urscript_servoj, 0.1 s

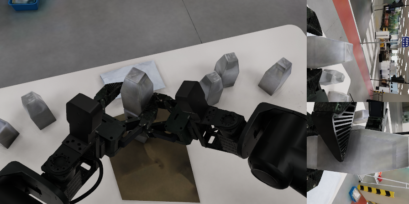R joints -27 -30 38 -100 -33 32 8, 567 -6 123, 64 65 -42, 71 -70 0, 49. L joints -29 33 -40 -108 40 28 -1, 567 -21 209, 68 -68 -26, -71 -71 -1, 66. Camera 232 42 745, 48 -14 -87, -27 -96 0
servoj([-0.4683, -0.5231, 0.6673, -1.7461, -0.5745, 0.5567, 0.1418]) # right
rq_move(124) # right
servoj([-0.5070, 0.5749, -0.6902, -1.8900, 0.6962, 0.4924, -0.0138]) # left
rq_move(77) # left

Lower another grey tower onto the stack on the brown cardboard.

rq_move(26) # right
servoj([-0.4781, 0.6097, -0.6783, -1.9292, 0.7094, 0.4862, -0.0093]) # left
rq_move(26) # left
